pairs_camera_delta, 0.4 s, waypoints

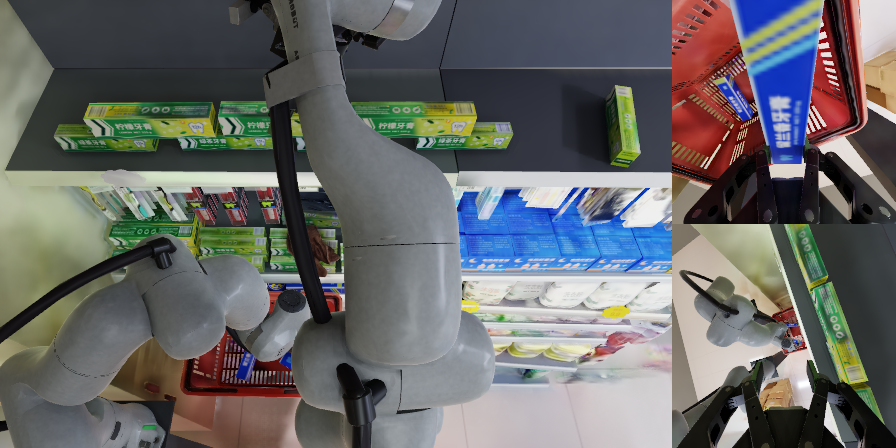R -81 -163 674, -41 55 72, 28 -68 68, 70. L -127 399 1314, -6 62 78, 87 42 -27, 48. Camera 1175, 0 -51 -86

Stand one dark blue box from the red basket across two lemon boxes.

R: position x=-11 y=+10 z=-8 rotation rx=-2.0 ry=-0.9 rz=+2.6 grip=+1 | L: position x=-16 y=-99 z=-136 rotation rx=+3.7 ry=+11.5 rz=+16.2 grip=-40
